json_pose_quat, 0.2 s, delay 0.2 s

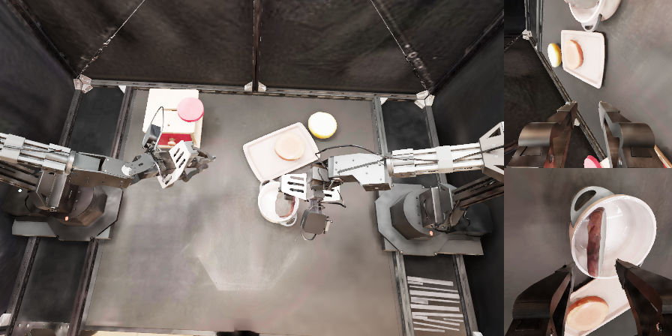R 28 -124 98, 0 24 -97, 3 97 24, 40. L 96 111 156, 47 -64 -61, -29 54 -79, 25. Camera -199 -5 871, 37 0 -93, 4 -100 2
{"right": {"position": [0.028, -0.124, 0.098], "rotation": [0.002, -0.016, -0.993, -0.121], "gripper": 0.040}, "left": {"position": [0.096, 0.111, 0.156], "rotation": [0.154, -0.241, 0.864, -0.414], "gripper": 0.025}}

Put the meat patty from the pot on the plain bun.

{"right": {"position": [0.028, -0.121, 0.085], "rotation": [0.002, -0.016, -0.993, -0.120], "gripper": 0.039}, "left": {"position": [0.096, 0.110, 0.157], "rotation": [0.154, -0.242, 0.863, -0.416], "gripper": 0.024}}
